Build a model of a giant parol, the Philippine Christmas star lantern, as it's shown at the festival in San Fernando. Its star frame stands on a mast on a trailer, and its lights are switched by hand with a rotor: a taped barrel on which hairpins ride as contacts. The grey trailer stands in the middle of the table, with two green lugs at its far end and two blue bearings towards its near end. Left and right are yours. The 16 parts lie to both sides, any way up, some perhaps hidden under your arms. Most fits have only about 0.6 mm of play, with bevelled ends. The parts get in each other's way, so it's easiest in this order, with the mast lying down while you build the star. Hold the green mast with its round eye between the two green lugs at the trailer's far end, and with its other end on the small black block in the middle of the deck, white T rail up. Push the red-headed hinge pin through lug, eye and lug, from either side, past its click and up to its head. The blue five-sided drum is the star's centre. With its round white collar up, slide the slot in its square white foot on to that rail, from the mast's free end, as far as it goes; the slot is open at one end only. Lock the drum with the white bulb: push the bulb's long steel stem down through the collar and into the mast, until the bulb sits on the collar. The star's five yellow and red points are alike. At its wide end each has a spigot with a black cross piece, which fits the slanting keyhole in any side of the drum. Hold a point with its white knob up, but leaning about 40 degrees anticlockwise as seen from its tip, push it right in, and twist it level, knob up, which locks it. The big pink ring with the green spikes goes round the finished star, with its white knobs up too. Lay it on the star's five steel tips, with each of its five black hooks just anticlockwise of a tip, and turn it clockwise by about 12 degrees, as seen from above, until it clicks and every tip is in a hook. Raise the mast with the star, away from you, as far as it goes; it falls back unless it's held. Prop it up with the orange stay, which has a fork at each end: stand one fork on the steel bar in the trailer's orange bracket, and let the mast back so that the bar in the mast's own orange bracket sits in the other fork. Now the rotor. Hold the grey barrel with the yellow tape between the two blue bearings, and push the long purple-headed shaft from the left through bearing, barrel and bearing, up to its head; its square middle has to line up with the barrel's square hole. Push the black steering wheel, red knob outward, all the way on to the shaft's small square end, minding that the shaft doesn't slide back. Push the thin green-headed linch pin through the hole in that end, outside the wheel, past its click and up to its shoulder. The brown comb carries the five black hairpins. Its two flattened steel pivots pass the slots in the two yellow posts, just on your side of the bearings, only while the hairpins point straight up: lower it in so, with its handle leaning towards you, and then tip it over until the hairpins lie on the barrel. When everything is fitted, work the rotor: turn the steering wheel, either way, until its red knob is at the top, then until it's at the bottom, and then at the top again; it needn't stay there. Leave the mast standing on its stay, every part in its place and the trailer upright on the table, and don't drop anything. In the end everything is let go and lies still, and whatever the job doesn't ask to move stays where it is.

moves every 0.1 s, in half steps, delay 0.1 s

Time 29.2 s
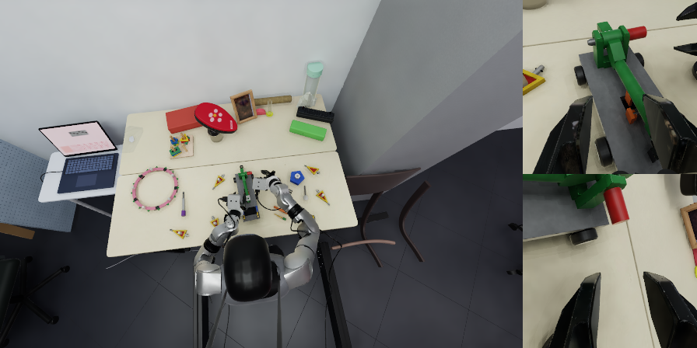C567 R498731345449557565514432572032e545705277 L474728320512540591599496488037e441720247

R545488498496536530500 L452476494518542488500
R547488498496538530500 L444474493517540492500
R545490494496538530500 L439472488517540494500
R545492494496538530500 L434470484519540494500
R547494494496538530500 L430470479519540494500
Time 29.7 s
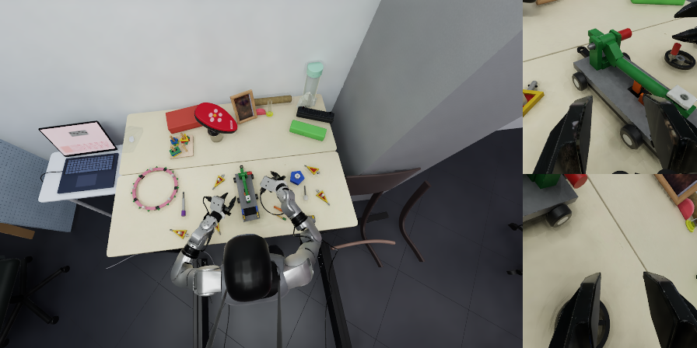C567 R508730344458549576547440565032e548711270 L465725316546531583589490455037e426711237

R547494494496538528500 L427468475521540497500
R549496492496538528500 L423468468520538499500
R550498490495538528500 L420470462520538501500
R548500490495538526500 L419470456520538501500
R548500490495536526500 L419470452522536501500
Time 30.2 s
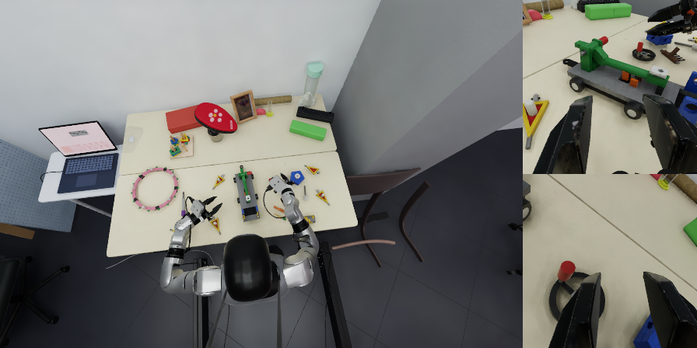C567 R519730342472545585575454549032e546716264 L452721308572519566568493427037e421704233

R533502492496524518500 L440476468516522502500
R533502492496526518500 L461480487510508501500
R535504490496530520500 L478486499506500503500
R542508487495536526500 L482486502506496503500
R548508488495538526500 L483486504506496503500
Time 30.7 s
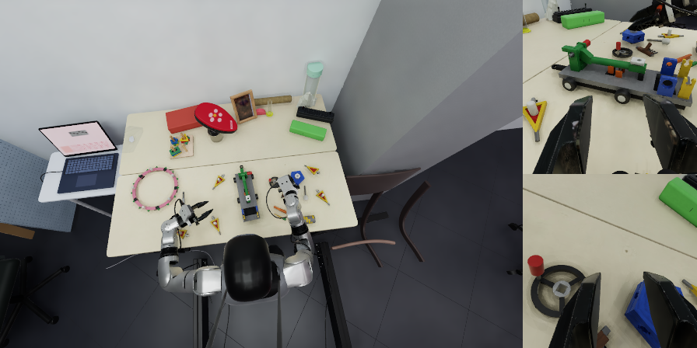C567 R527730341486544589590468530032e543719261 L446719303582514556557498418037e420703234

R546508490493538525500 L483486504504496502500
R541510491493534523500 L483488504
R527508493494522515500 L488490502
R519506494496520514500 L492494501
R515506496496518514500 L496496499
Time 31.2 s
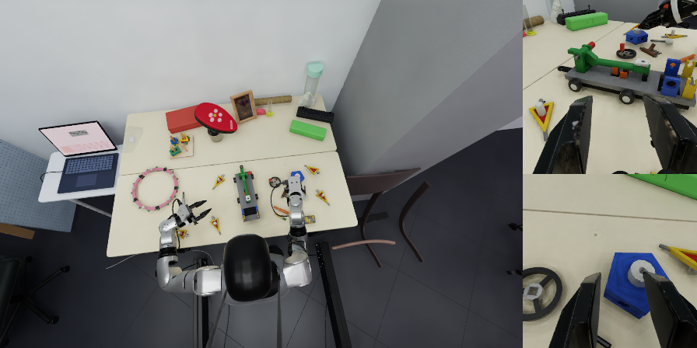C567 R536731339502546589599484506032e537721260 L444718303581514557558500418037e420703234

R513508496496518514500
R511506495497514510500
R506508497497516512500
R508510499496518514500
R508512499496520516500
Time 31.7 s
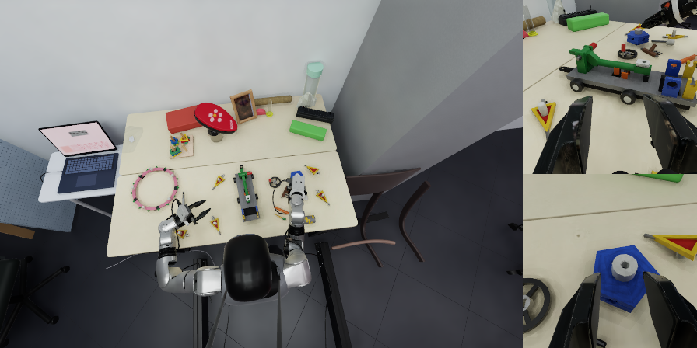C567 R540731339510548587599494492032e533721262 L443717303581514558558500419037e420703234

R506510499495514511500
R498508498497504506500
R494506497
R488506498
R488502500
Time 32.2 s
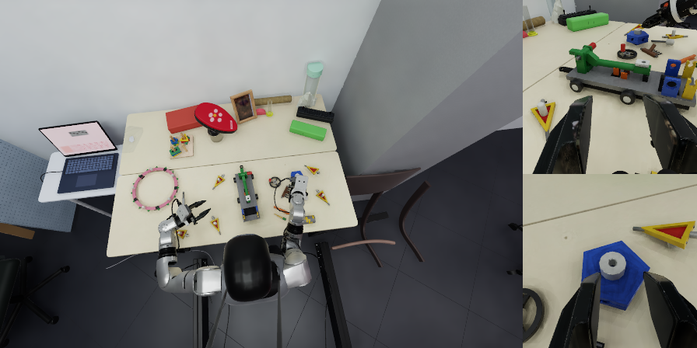C567 R543732339516550585598499482032e530721263 L443717303581514557558500419037e420703234

R488504500
R490504499
R492502499
R494500499
hold
